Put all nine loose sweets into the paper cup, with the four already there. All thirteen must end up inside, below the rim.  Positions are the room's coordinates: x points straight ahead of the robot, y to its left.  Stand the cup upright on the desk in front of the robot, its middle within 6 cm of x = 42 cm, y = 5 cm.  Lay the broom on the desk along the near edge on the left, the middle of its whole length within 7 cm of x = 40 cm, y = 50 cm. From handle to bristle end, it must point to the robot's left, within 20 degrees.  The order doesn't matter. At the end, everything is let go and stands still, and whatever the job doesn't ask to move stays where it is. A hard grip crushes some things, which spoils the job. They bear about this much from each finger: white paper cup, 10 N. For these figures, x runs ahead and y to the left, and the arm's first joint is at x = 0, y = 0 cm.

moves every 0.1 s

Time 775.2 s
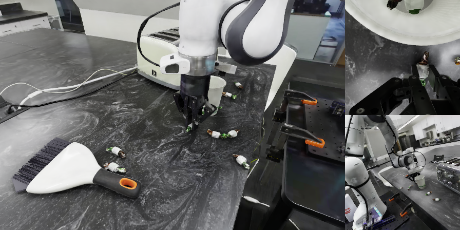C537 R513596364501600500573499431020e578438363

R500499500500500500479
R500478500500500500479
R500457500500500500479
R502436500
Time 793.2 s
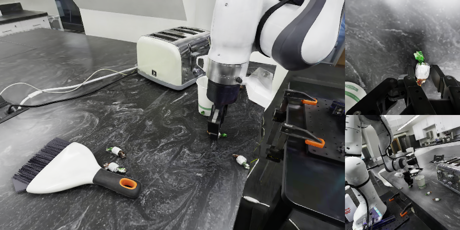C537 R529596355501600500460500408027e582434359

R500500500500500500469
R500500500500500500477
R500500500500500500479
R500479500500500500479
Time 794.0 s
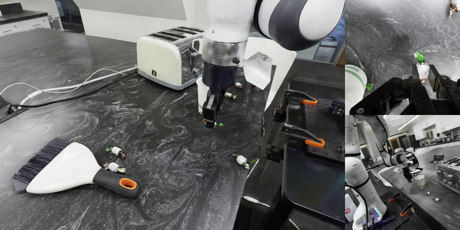C537 R524583354499600498459498409020e593427358

R517420526502499499490
R520437536502500499490
R521453542
R520468541
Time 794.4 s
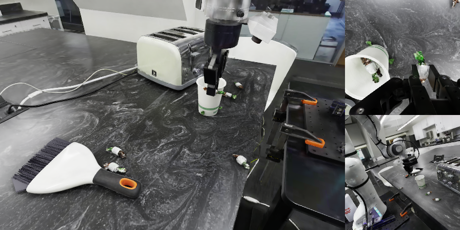C537 R525565365498600501458500409020e609420351

R518482543499500498490
R515491544498501498490
R512495543498501498490
R509508538497501498490
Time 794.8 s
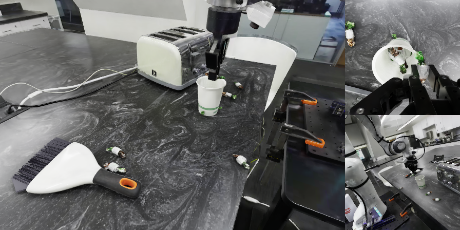C537 R528563379498600502456501410020e611419353

R506519531497500498490
R504527525497499498490
R500531516498498498490
R499530509
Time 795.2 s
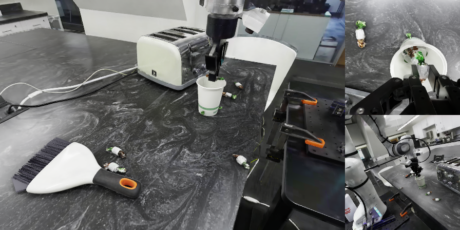C537 R529569386499600501455500411020e607421358

R497527503
R497522501
R498517501
R498513501
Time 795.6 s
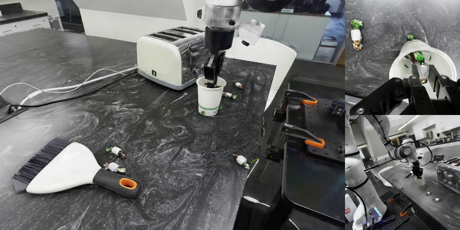C537 R529576386500600500456500410020e601424362

R498511501
R498510500
R499510500
R499510499
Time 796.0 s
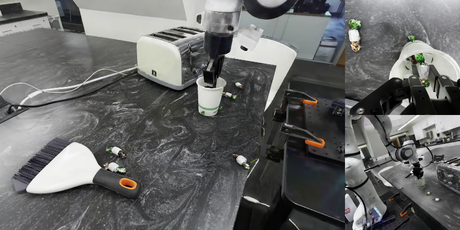C537 R529579387500600500456500410020e599425364

R499507499
R499504499
R500503498
R500503498
R500503498
R501503498
R501503498
R501503499
R501503499
R501503499
R501503499
R501503499
R501503499
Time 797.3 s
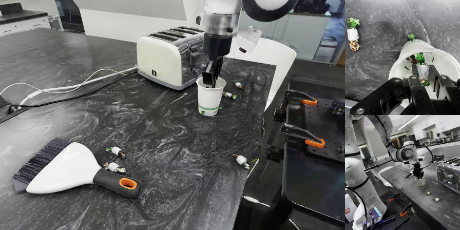C537 R528579387500600500456500410020e598425365

R501503499499500500514
R501502499499500500509
R501481499499501500509
R499457500
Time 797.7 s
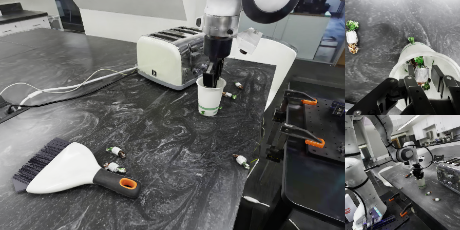C537 R529580386500600499456499410030e599425364

R509441512500502501500
R522431522500502500500
R536444531
R545461534
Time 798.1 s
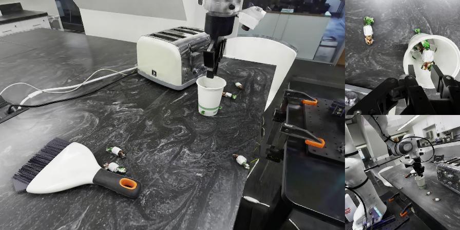C537 R531567393500600500453499412029e607421359

R549478532
R547496527499501499500
R542508524
R536514522
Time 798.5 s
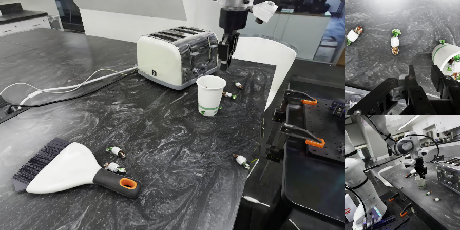C537 R543567402502600499452500412029e612420359

R528524519
R522532517500500502500
R518535514
R513527511
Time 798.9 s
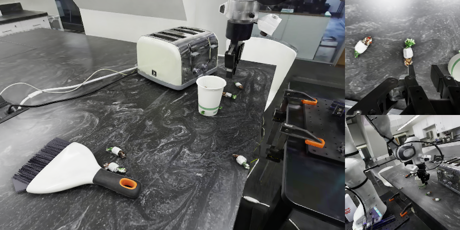C537 R549577406501600499450499413029e608422365

R509523509
R505518507
R503515507
R501513507
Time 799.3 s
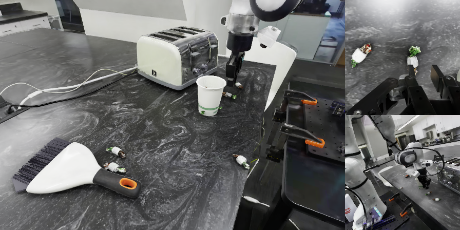C537 R551584407501600498450499413029e603425371

R501510507
R500507507
R499505507
R499504507
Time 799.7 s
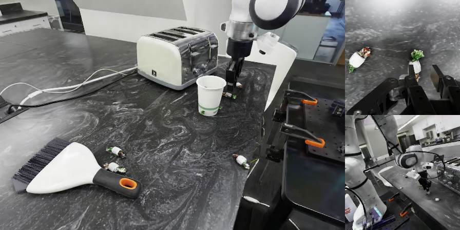C537 R552589407501600498451499413029e599428374

R499504507
R499503507
R498500506
R498497506
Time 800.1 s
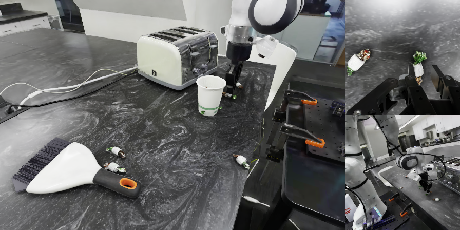C537 R552591408501600498451499413029e598429376

R497495505
R498493505
R498493505
R498492505
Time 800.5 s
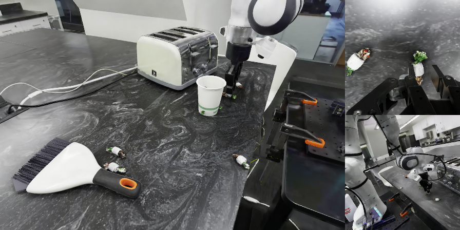C537 R551591408501600498451499413029e597430376

R499493504
R500493503
R501494501
R501495500
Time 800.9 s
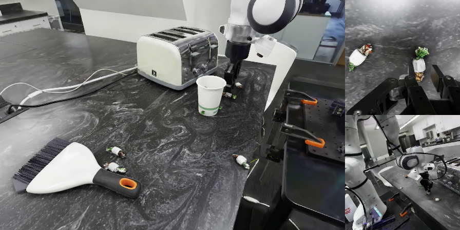C537 R551590409500600499451499413029e598429376

R502496499
R503498498
R504499497
R504500497
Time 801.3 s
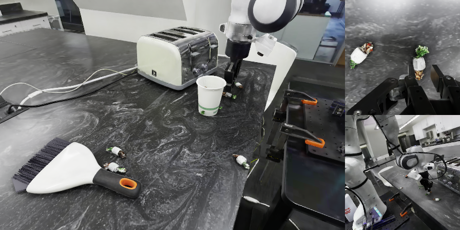C537 R551590409500600500452499413029e598429375

R503500498
hold
hold
hold
hold
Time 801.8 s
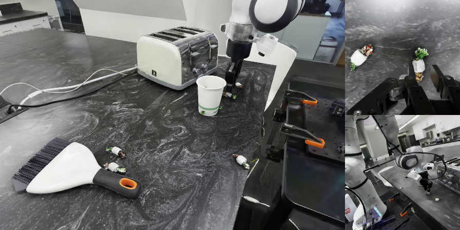C537 R551590409500600499452499412029e599429375

R499506501499500499515
R499510501499500499515
R498514501499499499511
R498517502
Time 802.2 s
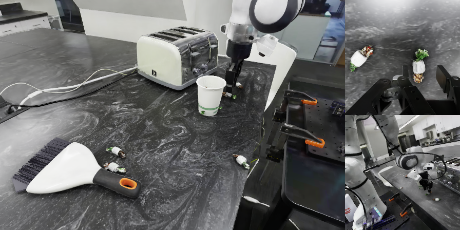C537 R552590409500600499452499412044e598429376

R496519502
R494519504500498500500
R492519505
R491519505
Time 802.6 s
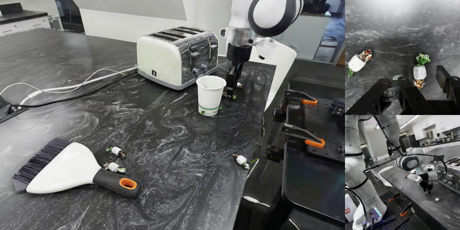C537 R553593408502600498453499412044e597430377

R492516505
R492514504
R492511504
R492510504
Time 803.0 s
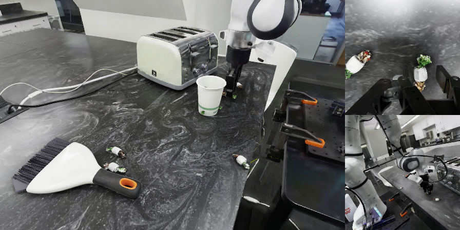C537 R552594408502600498453499412044e595432378

R492509505
R492509504
R494509504
R496507502
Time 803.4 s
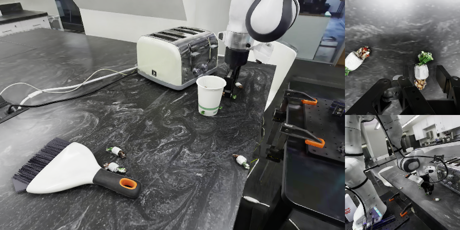C537 R551596409501600499454499411044e594433379

R498504501
hold
hold
R500497500
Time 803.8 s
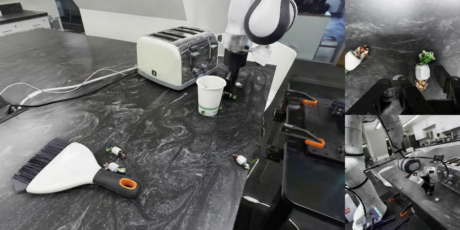C537 R550597410500600499454499411044e593434380

R500497499
R501497499
R501497499
R501497499
R501497499
R501497499
R501498499
R501498499
R502499498
R502499498
R502499498
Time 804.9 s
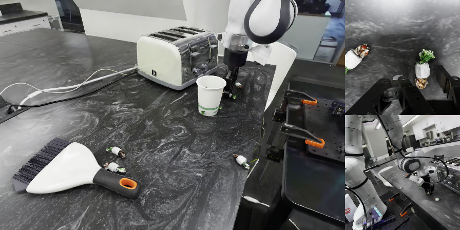C537 R550597410500600499453499412044e593434380

R501499499
R501500499
hold
hold
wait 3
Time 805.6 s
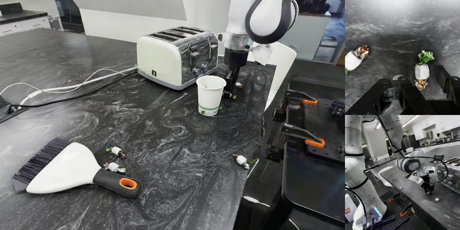C537 R551597410500600499453499412044e593433380

R500500500500500499460
R500500500500500499460
R500500500500500499460
R500500501500500499469
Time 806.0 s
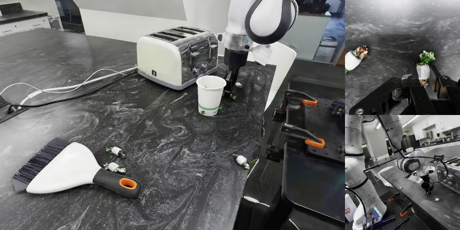C537 R550597409501600499453500412022e593433379

R500500501500500500477
R500500501500500500478
R500479501500500500478
R500458501
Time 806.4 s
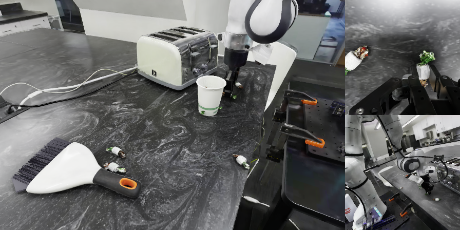C537 R551595409501600499453500411022e594432378

R498438500
R497425498
R490426486500502501490
R483431474500503502490
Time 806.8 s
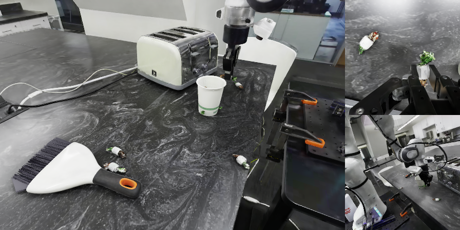C537 R548576410502600500453501412022e606423367

R477447466500503502490
R473460462500504502490
R473472463499504501490
R471482463498504501490
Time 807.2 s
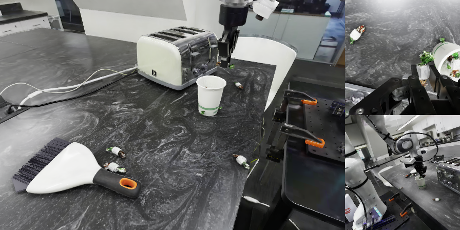C537 R540563400502600501451502413022e614419357

R468488463498504501490
R465492465498504502490
R467509470498504502490
R472523475498503501490
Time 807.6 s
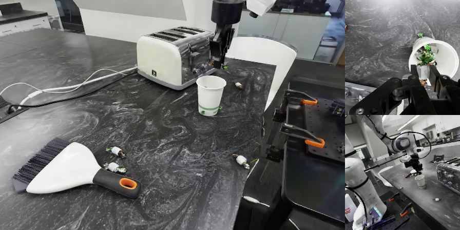C537 R533561391502600501448502414022e613419354

R476534481498503501490
R480540490
R482539495
R485535499
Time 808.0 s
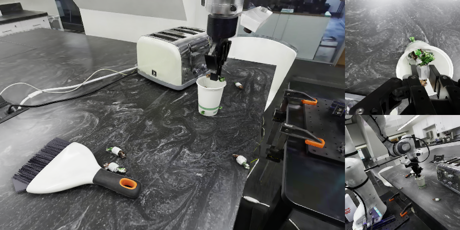C537 R531569387503600501447502415022e607421358

R486530500
R487525501
R487521501
R487519501
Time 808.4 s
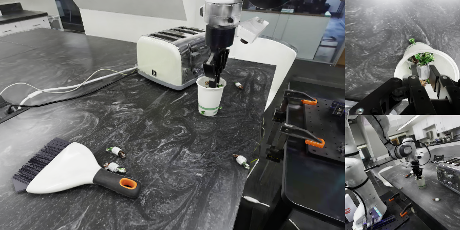C537 R531574387503600500446502416022e603423361

R488518501
R488518500
R489517500
R490517498
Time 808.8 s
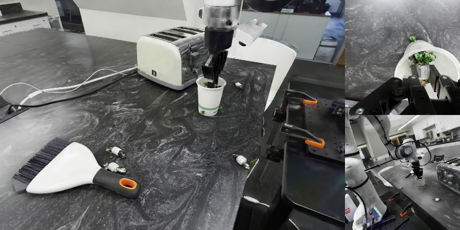C537 R530575388502600501446502416022e601424362

R491517497
R491517497
R491517497
R492517497
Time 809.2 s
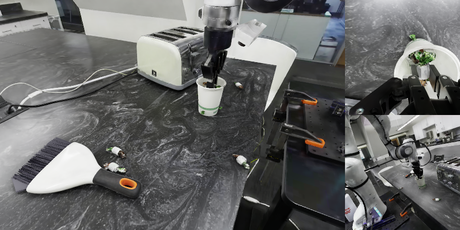C537 R529575388502600501446502416022e601424362

R494517496
R495517495
R496517495
R497517495
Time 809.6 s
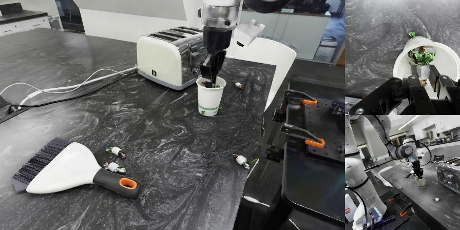C537 R528575388501600502446502416022e601424362

R497517495
R498517495
R498517495
R498517495
R498517495
R498517495
R499517495498500500514
R499517495498500500508
R493496489498500500508
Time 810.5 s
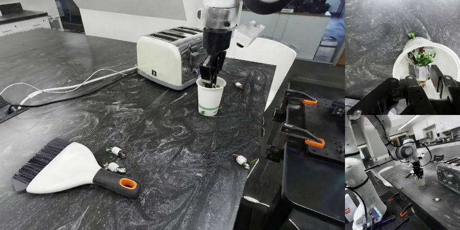C537 R529577388502600501446502416029e600424363

R487473486498501500500
R473466479
R465467473499502501500
R461474468
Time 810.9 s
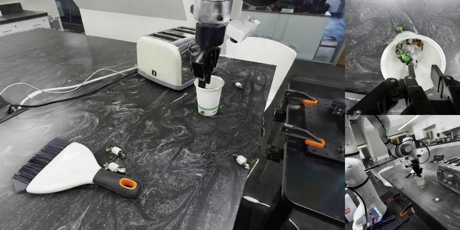C537 R521571383500600501446501416029e600424361

R470483472
R470491473498502499500
R468497474498503499500
R462501472498503499500
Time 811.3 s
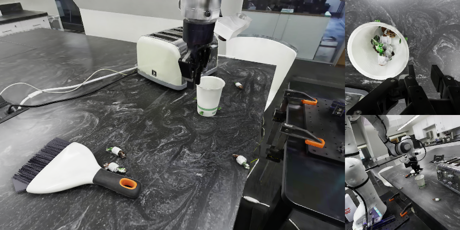C537 R513569375499600501445500417029e598424359

R468502477498502498500
R466505476
R464506476
R460507473499501499500
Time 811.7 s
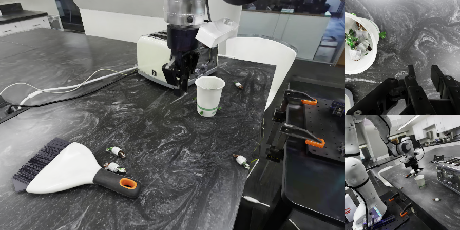C537 R503570368499600500444500417029e592428359

R466505477
R466507477
R465508477499501498500
R461509475
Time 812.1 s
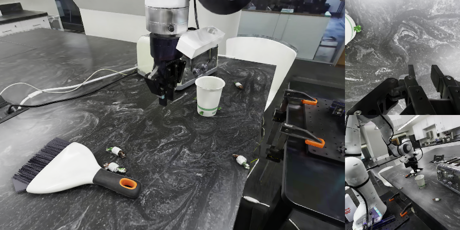C537 R494573360499600499443499418029e585432359

R466507479
R465509478499502498500
R464511478
R461512476
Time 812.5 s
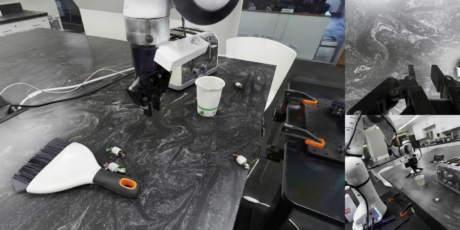C537 R485576353499600498442498419029e578437359

R466510480
R466513479
R464515479500501499500
R463516478
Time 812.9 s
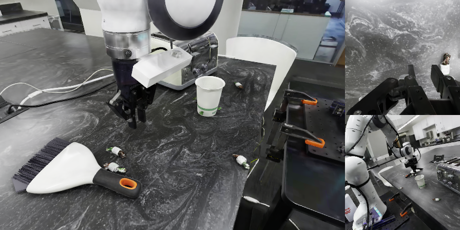C537 R476580346499600498441498419029e571444357

R467514481500502499500
R472516484
R476515488
R480515490
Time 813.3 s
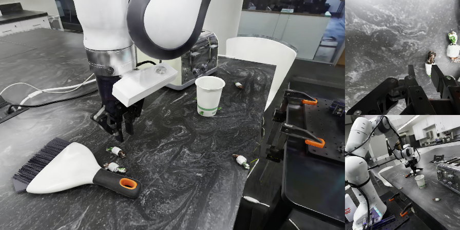C537 R469586341499600498440498420029e565451355

R483512492
R485510493
R487507494
R489505495
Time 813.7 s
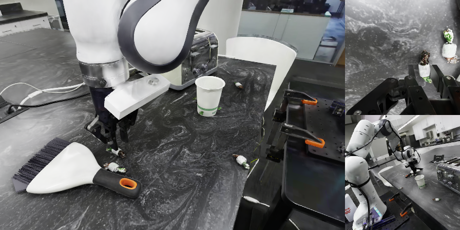C537 R466590339499600498440498420029e561456354

R490503495
R491503495
R491503495
R493501496
